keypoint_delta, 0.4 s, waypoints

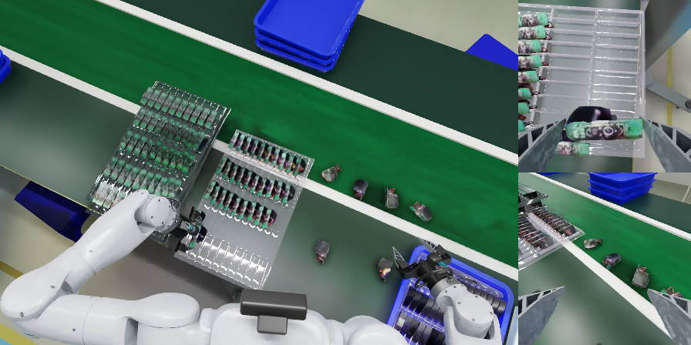R 442 1036 160, -25 56 79, 95 -1 30, 82. L -195 1131 204, 37 92 -11, -30 1 -95, 76. Camera 1258, 1 94 35, 100 -1 0

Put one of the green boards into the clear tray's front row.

L447537482495503517484505486
